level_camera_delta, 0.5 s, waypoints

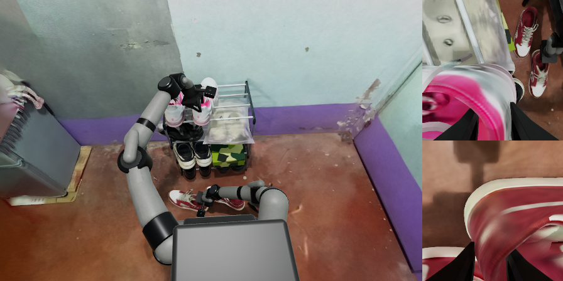R -73 1372 435, -11 99 3, -96 -11 26, 25. L -66 774 665, 35 94 -5, -25 5 -97, 26. Camera 1448, -2 84 54, 100 2 0

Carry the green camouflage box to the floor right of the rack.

R501500500500500500520 L500500501500501500520
